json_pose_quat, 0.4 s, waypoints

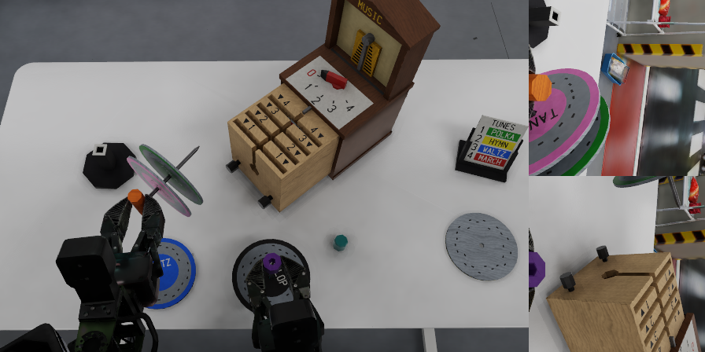R 338 -11 140, 87 16 -47, 18 -98 0, 27. L 412 187 208, 93 6 -37, 9 -99 6, 20. Camera 139 -4 858, 44 1 -90, 0 -100 -1
{"right": {"position": [0.338, -0.011, 0.140], "rotation": [0.046, -0.852, -0.078, -0.515], "gripper": 0.027}, "left": {"position": [0.412, 0.187, 0.208], "rotation": [0.002, -0.827, -0.054, -0.560], "gripper": 0.020}}

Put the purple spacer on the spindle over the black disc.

{"right": {"position": [0.335, -0.010, 0.123], "rotation": [0.046, -0.853, -0.079, -0.513], "gripper": 0.000}, "left": {"gripper": 0.000}}
